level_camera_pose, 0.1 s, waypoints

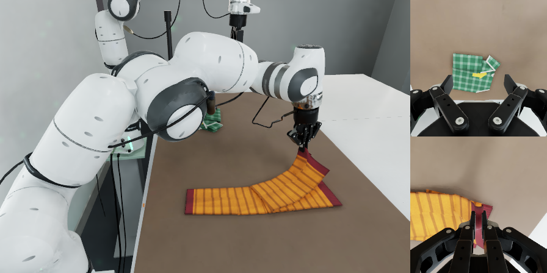R 338 477 766, 14 99 6, 88 -15 45, 11. L 136 253 1225, -4 100 -1, 8 -1 -100, 88. Camera 595, 0 49 87, 100 0 0
R585619442514599506588485545011 L534563556496600499508499400088

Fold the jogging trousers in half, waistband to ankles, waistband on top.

R575603437512599505591487540000
